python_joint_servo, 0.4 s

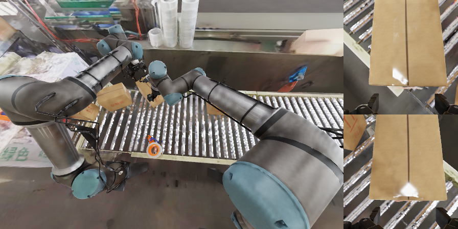R joints 128 -53 72 -124 -88 175, 532 180 145, 19 18 -97, 69 -73 0, 88. L joints 77 -51 63 -93 -103 -55, 708 343 142, -19 -18 -97, -68 73 0, 88. Camera 148 27 740, 39 6 -92, 8 -100 -4
right.servo_j([2.241, -0.926, 1.252, -2.158, -1.541, 3.062])
right.gripper.move(0.088)
left.servo_j([1.350, -0.899, 1.105, -1.629, -1.789, -0.957])
left.gripper.move(0.088)

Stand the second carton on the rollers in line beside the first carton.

right.servo_j([2.242, -0.892, 1.255, -2.192, -1.542, 3.064])
left.servo_j([1.343, -0.898, 1.159, -1.687, -1.790, -0.965])
